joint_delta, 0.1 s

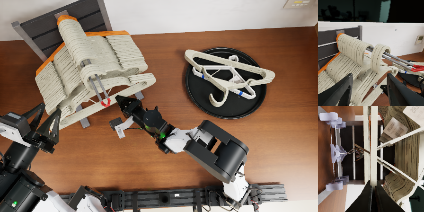R joints 51 116 49 67 3 -89, 347 151 168, 68 73 -2, 3 0 100, 6. L joints 56 41 54 -30 78 12, 223 280 395, 92 -40 -6, -39 -92 7, 46. Camera 24 13 900, 36 -1 -93, -5 -100 -1

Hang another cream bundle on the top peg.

R486548546512477499494 L500500500500500500501
